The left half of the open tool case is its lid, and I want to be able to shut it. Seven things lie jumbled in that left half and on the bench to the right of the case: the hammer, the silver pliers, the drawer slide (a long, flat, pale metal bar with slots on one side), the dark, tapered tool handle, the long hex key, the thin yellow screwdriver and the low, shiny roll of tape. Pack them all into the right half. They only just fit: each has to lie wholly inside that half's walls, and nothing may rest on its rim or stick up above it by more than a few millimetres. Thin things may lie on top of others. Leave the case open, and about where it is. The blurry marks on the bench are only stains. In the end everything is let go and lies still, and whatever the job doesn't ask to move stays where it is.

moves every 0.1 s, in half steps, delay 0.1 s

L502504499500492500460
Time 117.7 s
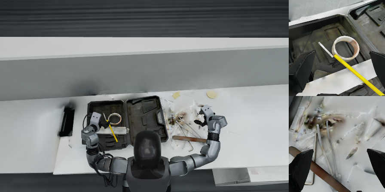C559 R593747358471584546588505547082e586717298 L441749356535557574592494461081e436744292

L504508499497486499460
L507512495497474499463
L504514494499468498481
L507508495496474500492
L510504494493472498500e471472470
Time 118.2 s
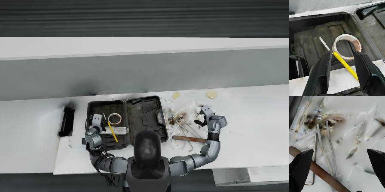C559 R593747358471584546588505547082e586717298 L441752356524558578597493476031e438747292

L527502492495470491500
L532508488498464488500
L529508487498464488500
L522510489496464491500e497504469
L518514491496464491500e493498466
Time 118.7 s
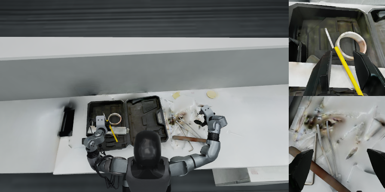C559 R593747358471584546588505547082e586717298 L443755354503561579600491503031e438748289

L519514493499462492500
L520512497501462491500
L519516493499462492500
L516516492499462492500e516516502
L512514493500464494500e513512501
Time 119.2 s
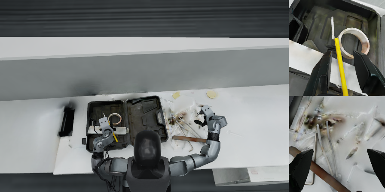C559 R593747358471584546588505547082e586717298 L446760353483564575593485533031e440751286

L508514493499466496500
L509510495499472496500
L509510495501474497500
L509510495501474497500e499498503
L508510493501474497500e456458502
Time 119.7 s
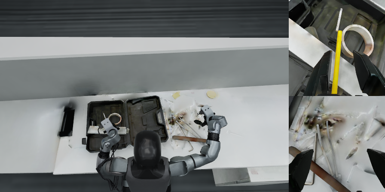C559 R593747358471584546588505547082e586717298 L448763352468566568582483554031e444754287

L505504496501484497500
L509508496500492494500
L510504498
hold
Le506508498
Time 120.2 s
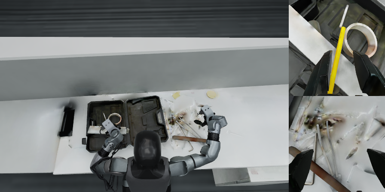C559 R593747358471584546588505547082e586717298 L448764351462566565576483562031e438748287

L503496501e510512498
L501496502e510512498
L501496502e510512498
L500496500
L498496501
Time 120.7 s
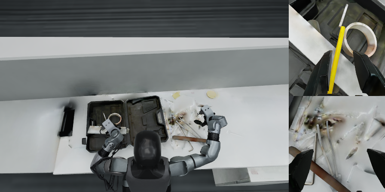C559 R593747358471584546588505547082e586717298 L449764351463567565577482562031e438748287

L498496501
L498496501
L498496501
L498496501
L498496501
L498496501
L498496501
L500496500
hold
Le506508498
Le508510499
Le508510499
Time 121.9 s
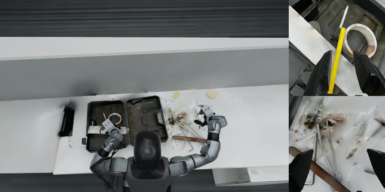C559 R593747358471584546588505547082e586717298 L448764351463566565576482562031e438748287

L502504499497506503500
L502508499494512507500
L501514497490516508500
L501516497488516507500
L499516498488516507500
L499516498488516509500
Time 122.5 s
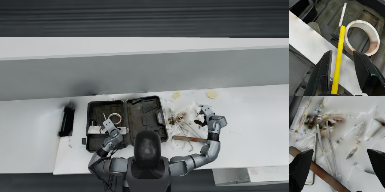C559 R593747358471584546588505547082e586717298 L448765351465567565582489556031e436746287

L499518498488514509500
L501522497490512508500e489482500
L501518497493508505500e489484500
L499516498496504501500
L499518498496502500500
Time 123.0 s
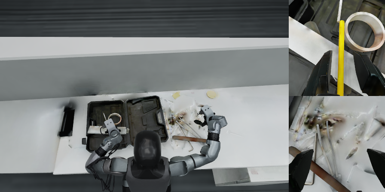C559 R593747358471584546588505547082e586717298 L448769350467570564587497548031e433742287

L496516500
L496516500
L498516501
L498514501
L498516501
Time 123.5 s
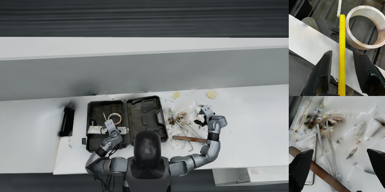C559 R593747358471584546588505547082e586717298 L448771350467570563588498548031e434743286

L499522498
L500500500500500500500
L500500500500500500500
hold
hold
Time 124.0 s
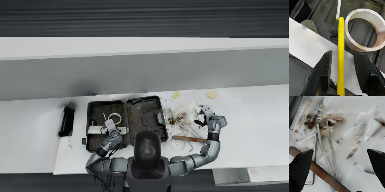C559 R593747358471584546588505547082e586717298 L448771351467569565588498547030e434743286

hold
L499504498499500498470
L499504498500500500470
L500502500500500500484
L502502499500500500493
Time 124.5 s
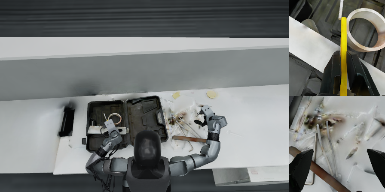C559 R593747358471584546588505547082e586717298 L448772351466569564588498548008e434743286

L502502499500500500492
L502502499500500500492
hold
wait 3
L502488499500504500492
L502474499501506502492
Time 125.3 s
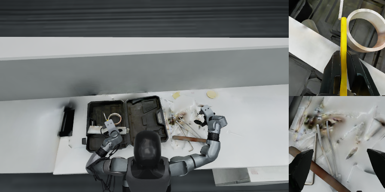C559 R593747358471584546588505547082e586717298 L448772351466569565588498548008e434743286

L516444509506516500493
L530418516512522498493
L554438524509526490493
L570470526505524485492
L567494523501520485492
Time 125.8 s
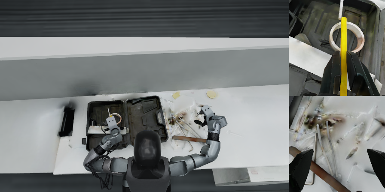C559 R593747358471584546588505547082e586717298 L455760354479566572594493534008e432739290

L564506522497518486492
L568510525495518487492
L565510524496516489493
L562514523495512493492
L566516526496510495492
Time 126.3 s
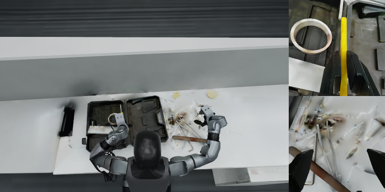C559 R593747358471584546588505547082e586717298 L472761359497568573596482520008e438743300

L559514526497508497492
L555518526494506502492
L555518526495504504492
L553518527495504504492
L531512518
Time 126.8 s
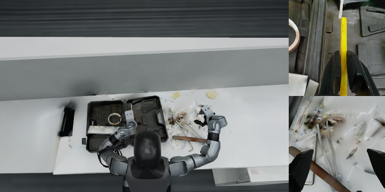C559 R593747358471584546588505547082e586717298 L487765364505571570597480514008e448747309

L524510517
L525508516
L526504518501500502493
L522502517
L518500514
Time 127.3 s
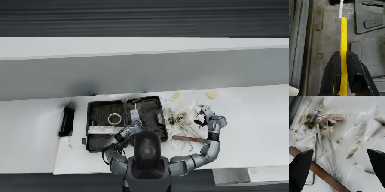C559 R593747358471584546588505547082e586717298 L493769366504573568597482514008e454748313

L516500513
L514496514502500499492
L516496513
L516496513e521506505
L513496510e520506503
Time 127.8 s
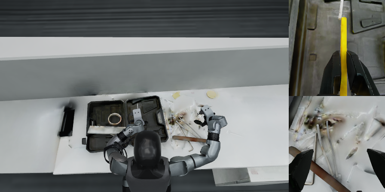C559 R593747358471584546588505547082e586717298 L497771368503574567598483514008e457748314

L504492511
L497490510
L500490506
L500490506
L502490506
L502490506
L502490506
L502490506
L502490506
L502490506
L502492506
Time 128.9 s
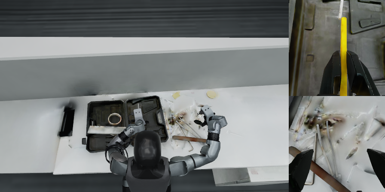C559 R593747358471584546588505547082e586717298 L498771369503574568598483514008e459749314

L501494504
L501496502
L501496502
L501496502
L501496502
L501496502
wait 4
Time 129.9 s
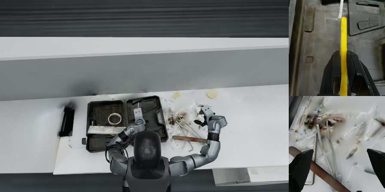C559 R593747358471584546588505547082e586717298 L498770369504573568598483513008e460749314

hold
L500504496498502501492
L499510492
L498512490496502501493
L499516492
L500518494
L498520494
L497520497
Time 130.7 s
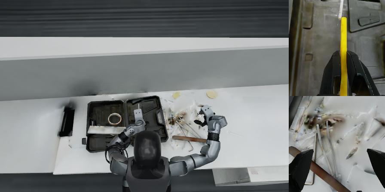C559 R593747358471584546588505547082e586717298 L498772368505574567598483512008e459750314

L497522497
L495520498
L497520499
L497522499e508512488
L497522499e508512488
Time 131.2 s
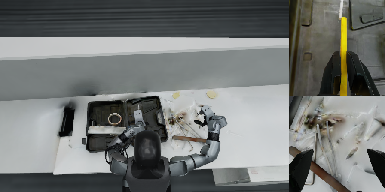C559 R593747358471584546588505547082e586717298 L498775368504574567598483512008e459751312

L497518499
L494518502
L497518499
L499520498
L500522496
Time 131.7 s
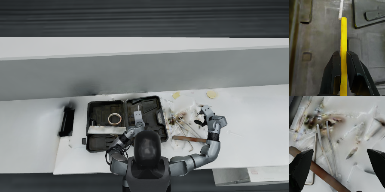C559 R593747358471584546588505547082e586717298 L498778368504574567598483513008e460752311

L499522496
L501522497
L501522497
L499520496
L499520496
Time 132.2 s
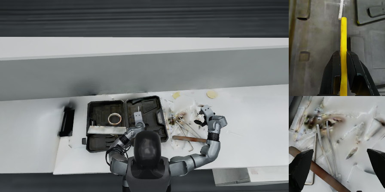C559 R593747358471584546588505547082e586717298 L498781368504574567598483513008e460753310

L500522496
L499522496
L501522497
L501522497
L500524494
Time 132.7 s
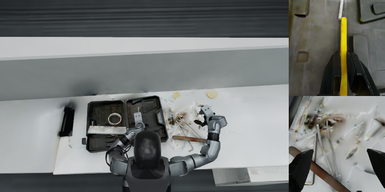C559 R593747358471584546588505547082e586717298 L498784368504573568598483513008e460754309

L499526492
L499530492
L500500500500500500492
L500500500
hold
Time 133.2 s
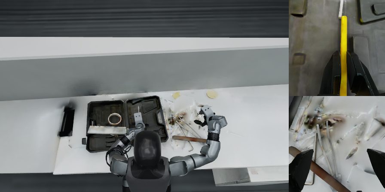C559 R593747358471584546588505547082e586717298 L498785369505572569598482513008e461754309

hold
hold
L499502498500500500514
L499502498500500500508
L499502498500500500505
hold
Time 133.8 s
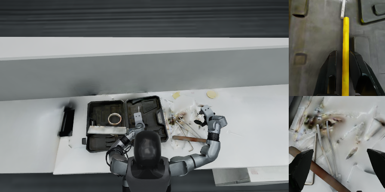C559 R593747358471584546588505547082e586717298 L498785369504572569598482513017e461754309

hold
hold
L501486497
L501470497503500501500
L500430500507500502500
L497398503513498501500
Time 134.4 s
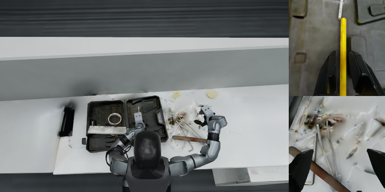C559 R593747358471584546588505547082e586717298 L498782369505572570598482512017e460753309

L469414510505510502500
L444446515497524503500
L451476512493520505500
L459486511490526502500e467474502
L446494516488530502500e465470503
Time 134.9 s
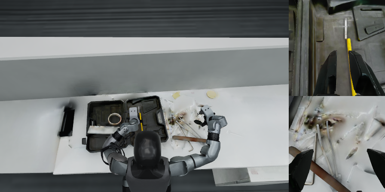C559 R593747358471584546588505547082e586717298 L490769371510570570599485501017e452746313

L444496517491522504500
L440494512491518504500
L438494511489520504500
L428494513488518507500
L427498505486510508500e482470503
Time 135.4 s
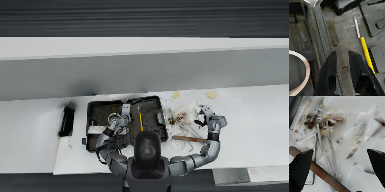C559 R593747358471584546588505547082e586717298 L478768374520576562598488484017e444739313

L418500498486502508500e482476498
L415498496487498509500
L412494493487492509500
L415496490487490509500
L420498488486488508500
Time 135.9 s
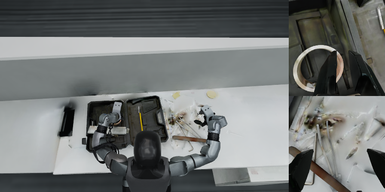C559 R593747358471584546588505547082e586717298 L462768373517583553598492482017e440732313

L444498494490490506500
L453500495491494505500
L454502496493496505500
L452500497494496507500
L459502499495496504500e490470497
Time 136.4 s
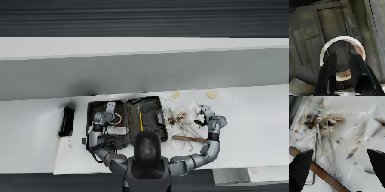C559 R593747358471584546588505547082e586717298 L451768371512588547599495485017e438727312

L465500498495496504500e490472497
L470500501
L478502500496498500500
L472498500
L468498501498496505500
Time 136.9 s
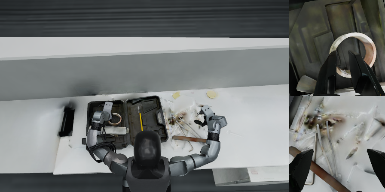C559 R593747358471584546588505547082e586717298 L446769370511590543599496485017e437723312

L473496502500496504500
L478494504501494502500
L484494502
L486494503
L489492504
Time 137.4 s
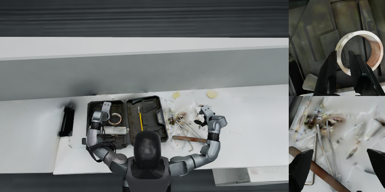C559 R593747358471584546588505547082e586717298 L444769370509590542599496485017e437722313

L489494504
L488494502
L489494504
L491494504
L488494502
L490492502
L491492504
L491492504
L491494504
L491494504
L491494504
L491492504
L490492502
L491494504
L491494504
L491494504
L491492504
L491494504
L491494504
L491492504
L491492504
L488500502498500505516
L488506502497502510516
L486508503495502510509
L488510502495502508500
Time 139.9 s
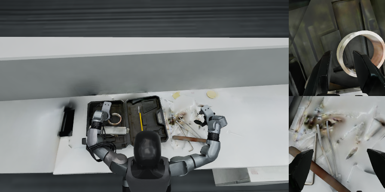C559 R593747358471584546588505547082e586717298 L443770370508591540599499483031e437722313

L488510502495502510500
L487512501495502510500
L489510504498502507500
L490510506498500507500
L489508504
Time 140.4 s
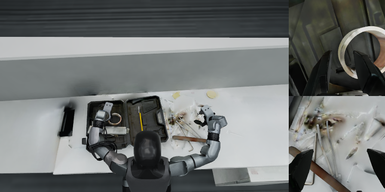C559 R593747358471584546588505547082e586717298 L443774370504593536598504479031e439723315

L491508504
L489508504501498502500
L491510504
L491510504
L491510505
